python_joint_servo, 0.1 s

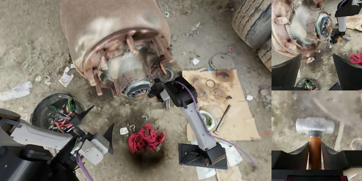R joints 31 165 80 38 -20 -23, 397 -18 74, 37 62 -69, 87 -49 2, 33. L joints -110 52 66 -70 -72 -26, 103 132 633, 84 -48 -25, -54 -70 -47, 87. Camera 58 -1 1042, 33 7 -94, 9 -99 -4
right.servo_j([0.539, 2.881, 1.390, 0.662, -0.350, -0.394])
right.gripper.move(0.033)
left.servo_j([-1.913, 0.910, 1.150, -1.229, -1.263, -0.459])
left.gripper.move(0.087)

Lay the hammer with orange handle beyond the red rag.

right.servo_j([0.552, 2.920, 1.423, 0.694, -0.458, -0.406])
right.gripper.move(0.000)
